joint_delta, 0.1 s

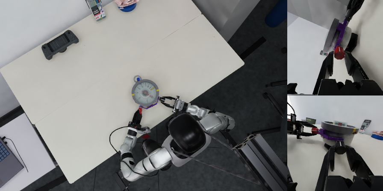R joints 10 -35 30 -11 9 -26 1, 229 -59 59, 79 61 0, 61 -78 15, 24. L joints -10 56 -38 7 38 -38 30, 247 90 60, 61 -79 0, -31 -24 -92, 24. Camera 76 163 1440, 17 -10 -98, -56 -83 -1

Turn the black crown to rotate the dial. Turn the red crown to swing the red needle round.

R500500500501502498501494 L500500500500500500500494
